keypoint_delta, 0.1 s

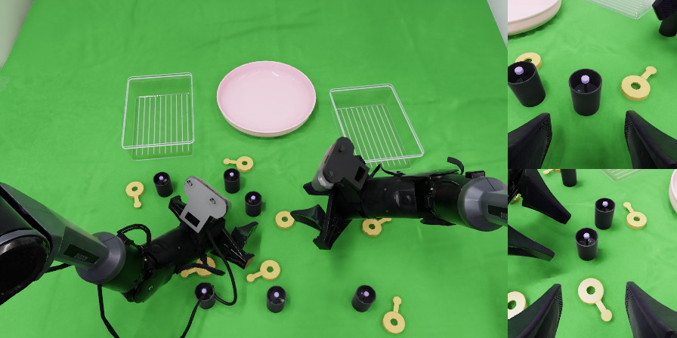R 80 605 363, -70 63 34, 43 -1 90, 50. L -29 649 362, 57 49 66, 76 0 -65, 57. Camera 688, 0 82 57, 100 0 0

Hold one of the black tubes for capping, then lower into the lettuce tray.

R498507501498499496501499505 L506505507497500502503499496
